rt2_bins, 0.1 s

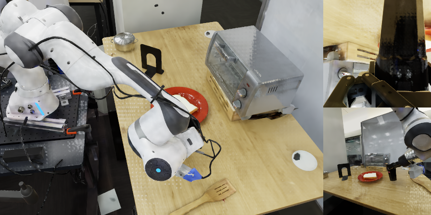R 595 -323 117, 41 74 -54, -87 50 2, 73. Camera 420 -932 902, 9 68 -73, 99 -13 -1

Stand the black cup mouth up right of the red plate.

0 128 128 125 132 126 127 161
